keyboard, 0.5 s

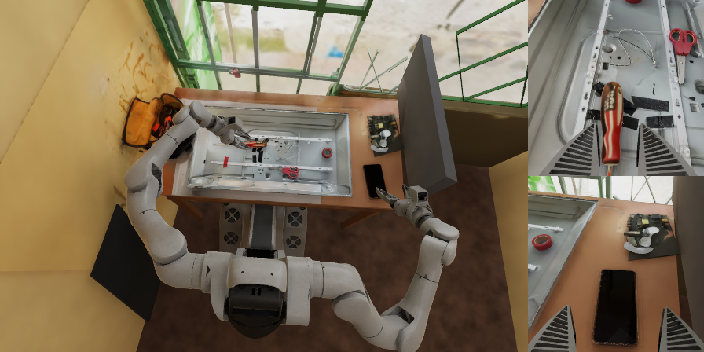R 549 1101 322, -7 71 70, 99 0 10, 107. L -73 1167 572, 58 81 1, 2 0 -100, 49. Camera 1236, 0 95 33, 100 0 0

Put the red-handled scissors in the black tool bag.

R> z2 L> d51 r30 s49 q22 j3 z18
